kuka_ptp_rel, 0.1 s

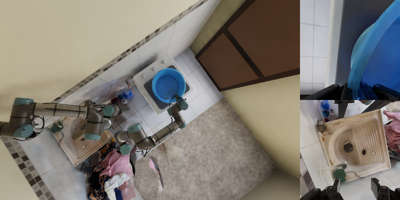R joints 56 -96 57 -56 -78 -28, 420 -288 586, 19 13 -97, 8 99 15, 62. L joints 274 -54 71 -118 -75 -10, -760 -26 169, -18 -27 -94, 30 -93 21, 10. Camera -420 -67 1495, -3 -5 -100, -90 43 1

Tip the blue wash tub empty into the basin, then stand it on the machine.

R: GRIP(61.9)
L: GRIP(0.0)
